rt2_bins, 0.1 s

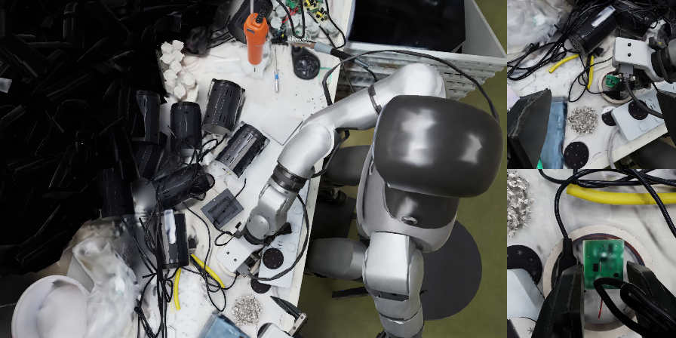R 238 182 34, 26 50 -83, 89 -46 0, 31. L 159 278 237, 74 -33 -59, -37 -93 6, 80. Camera 190 208 1061, 6 -22 -97, -96 -27 0

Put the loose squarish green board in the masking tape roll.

0 128 128 128 128 128 128 108 128 128 128 128 128 128 0
